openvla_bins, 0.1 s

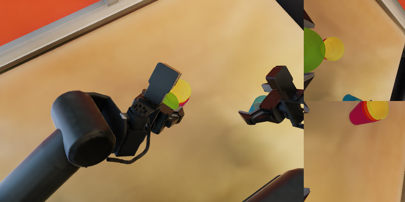R 288 -3 807, -47 -15 87, 68 -68 25, 107. L 34 4 690, 36 -24 90, 83 52 -19, 73. Camera 868, 0 -34 -94

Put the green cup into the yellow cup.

133 128 129 128 127 130 255 133 121 131 128 129 129 150
